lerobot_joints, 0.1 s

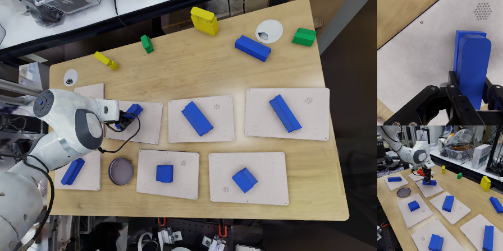R joints 24 26 2 -119 -1 148 67, 544 260 47, 5 2 -100, 66 75 5, 31. Camera 459 -199 700, 9 28 -95, 7 -96 -28
{"j1.pos": 23.6, "j2.pos": 25.6, "j3.pos": 2.1, "j4.pos": -118.9, "j5.pos": -1.4, "j6.pos": 148.3, "j7.pos": 67.1, "grip.pos": 36}

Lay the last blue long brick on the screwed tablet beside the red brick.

{"j1.pos": 24.7, "j2.pos": 23.5, "j3.pos": 1.2, "j4.pos": -121.6, "j5.pos": -2.8, "j6.pos": 148.8, "j7.pos": 68.7, "grip.pos": 0}
